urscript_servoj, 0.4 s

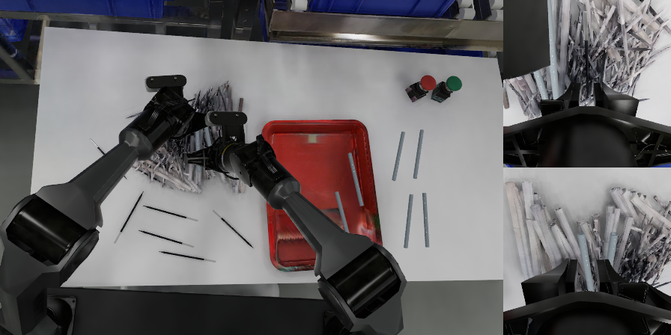R joints 39 119 -81 9 36 23, 359 9 53, 24 28 -93, -19 95 24, 21. L joints -31 124 -94 8 58 -45, 414 100 55, 20 4 -98, -20 98 0, 17. Camera 149 23 863, 23 -12 -97, 7 -99 14
servoj([0.6758, 2.0820, -1.4156, 0.1554, 0.6353, 0.4024]) # right
rq_move(193) # right
servoj([-0.5483, 2.1589, -1.6437, 0.1465, 1.0078, -0.7799]) # left
rq_move(204) # left

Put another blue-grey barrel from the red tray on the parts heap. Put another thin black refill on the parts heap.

servoj([0.5560, 1.8081, -1.0747, 0.1855, 0.5853, 0.2558]) # right
rq_move(187) # right
servoj([-0.4988, 2.0117, -1.5319, 0.1846, 1.0313, -0.8282]) # left
rq_move(202) # left
